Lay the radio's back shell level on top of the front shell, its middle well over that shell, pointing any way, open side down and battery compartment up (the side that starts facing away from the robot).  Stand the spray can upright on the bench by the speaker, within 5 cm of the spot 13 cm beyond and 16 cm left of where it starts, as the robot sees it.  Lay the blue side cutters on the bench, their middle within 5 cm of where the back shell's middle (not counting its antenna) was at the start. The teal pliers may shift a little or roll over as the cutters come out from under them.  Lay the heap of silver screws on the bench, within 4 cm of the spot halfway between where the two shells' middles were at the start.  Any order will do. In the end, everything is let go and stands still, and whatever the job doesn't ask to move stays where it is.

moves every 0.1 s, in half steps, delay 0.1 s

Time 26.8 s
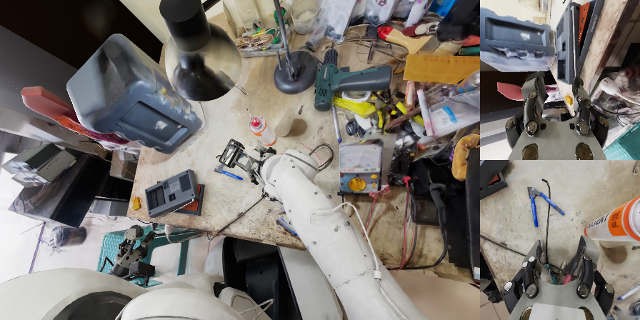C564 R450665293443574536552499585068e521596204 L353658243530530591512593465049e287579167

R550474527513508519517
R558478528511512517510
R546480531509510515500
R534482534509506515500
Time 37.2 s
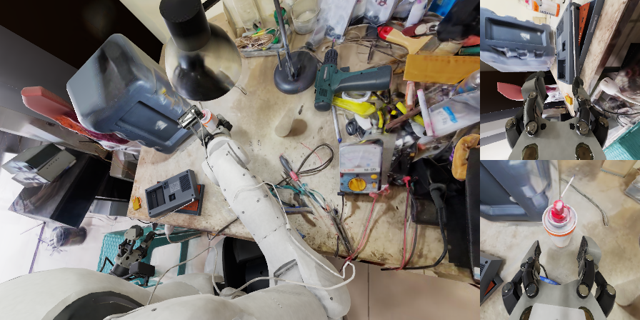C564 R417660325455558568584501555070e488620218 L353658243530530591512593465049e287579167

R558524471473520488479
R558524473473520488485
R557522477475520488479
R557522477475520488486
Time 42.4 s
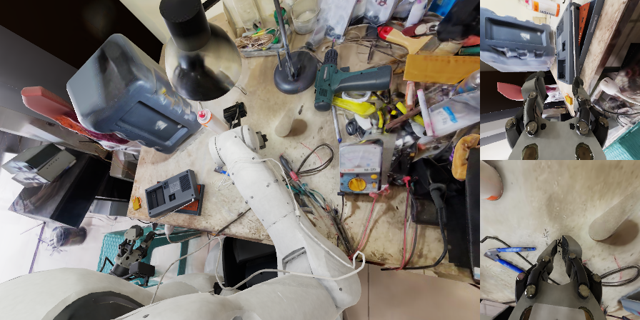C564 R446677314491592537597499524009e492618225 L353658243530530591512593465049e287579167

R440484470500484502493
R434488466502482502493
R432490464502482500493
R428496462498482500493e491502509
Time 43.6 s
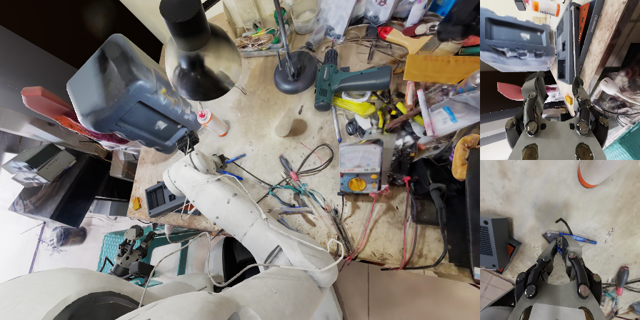C564 R412673297480592534586500551009e484620227 L353658243530530591512593465049e287579167

R447508477500488500493
R440508470500486500493
R455508477500488500493
R469516482498490500493
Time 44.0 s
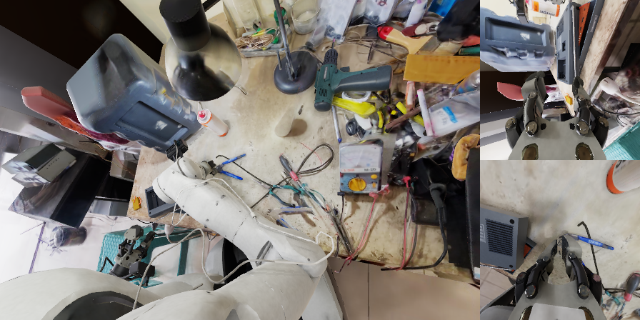C564 R401674292478592532581500558009e480621229 L353658243530530591512593465049e287579167

R477522487498492500493
R479522487498494500493
R481516491500494498493
R485514491e497498512
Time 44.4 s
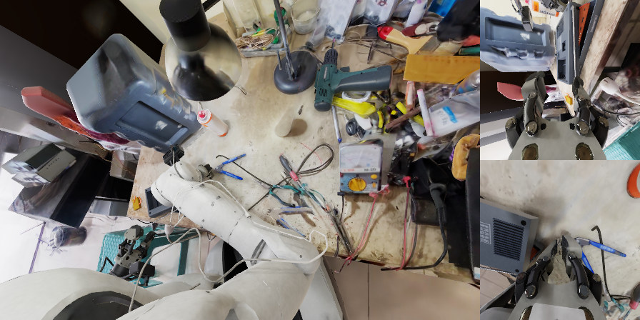C564 R397678290477592530579499562009e478621230 L353658243530530591512593465049e287579167

R490508495e503496512
R500510498
R500512498
R500514496
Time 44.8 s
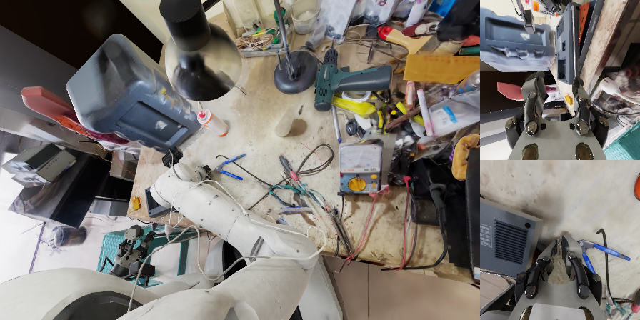C564 R396679290477592531578499562009e477621231 L353658243530530591512593465049e287579167

R500516494
R498516494
R498512494
R498506494498498500514
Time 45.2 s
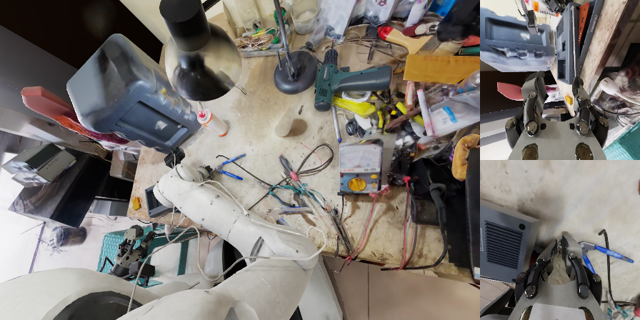C564 R396682290477592531578499562009e477621231 L353658243530530591512593465049e287579167

R498504494498498502512
R498504496498498500508
hold
hold
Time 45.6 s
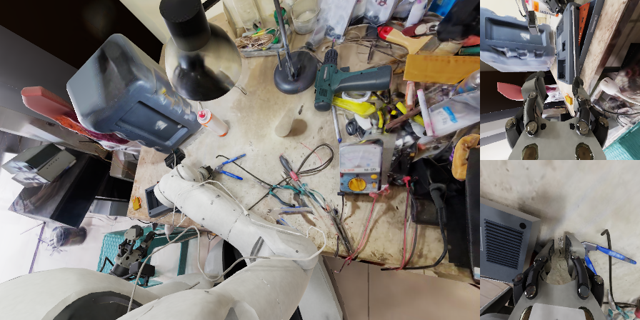C564 R396682290477593530578499563019e477621231 L353658243530530591512593465049e287579167

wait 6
R504480494
R509462489
R523444477
R540436466
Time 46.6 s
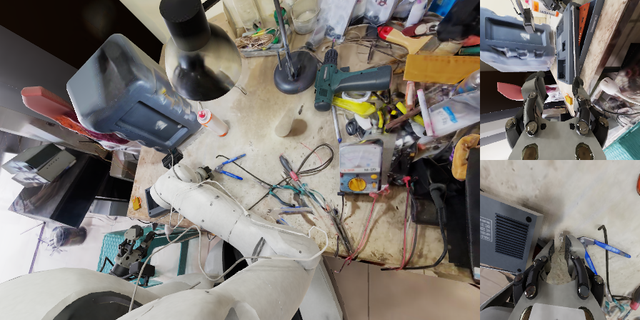C564 R398675287477593529577499563019e480620230 L353658243530530591512593465049e287579167

R542454469
R536476476
R531490480
R527492484e538486500
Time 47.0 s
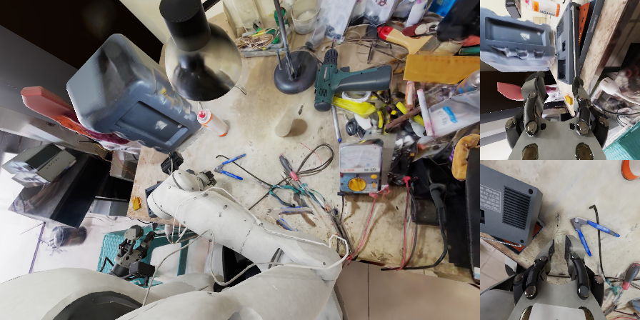C564 R406669281477593530577499563019e488619228 L353658243530530591512593465049e287579167

R521494485e536486506
R512494493
R508482494
R511472491
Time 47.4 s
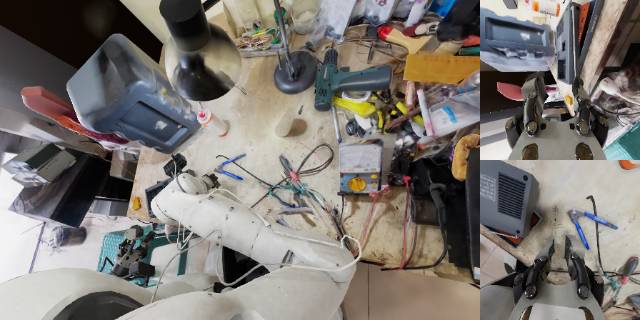C564 R408668279477593529578499563019e493617228 L353658243530530591512593465049e287579167

R508480494
R504492500e511494509
Re509494509
hold
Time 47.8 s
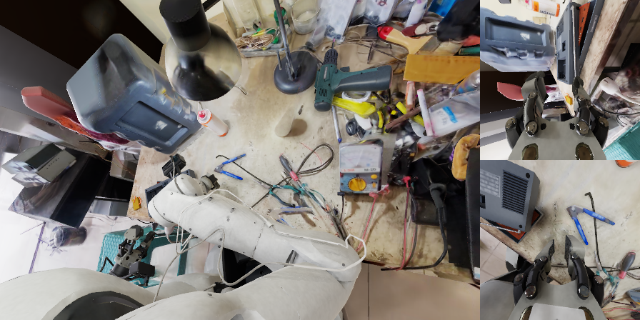C564 R410665278477593529578499563019e495616229 L353658243530530591512593465049e287579167

hold
hold
hold
hold
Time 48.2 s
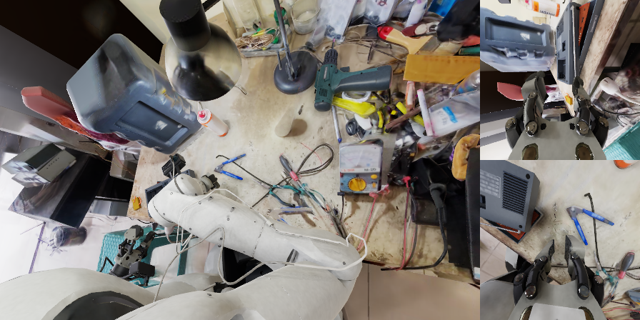C564 R410665278477593530578499563019e495616230 L353658243530530591512593465049e287579167

hold
hold
hold
hold
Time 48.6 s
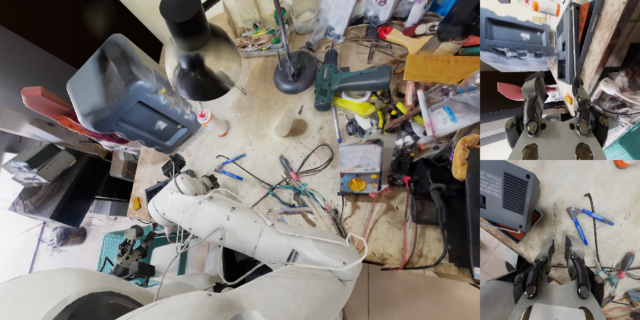C564 R410664279477593530578499563019e495616230 L353658243530530591512593465049e287579167

hold
hold
hold
hold
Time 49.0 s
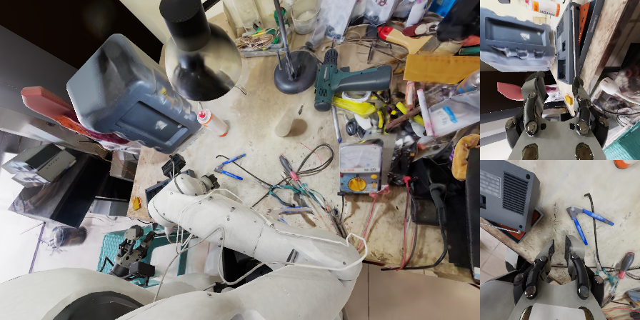C564 R410664279477593530578499563019e495616230 L353658243530530591512593465049e287579167

done
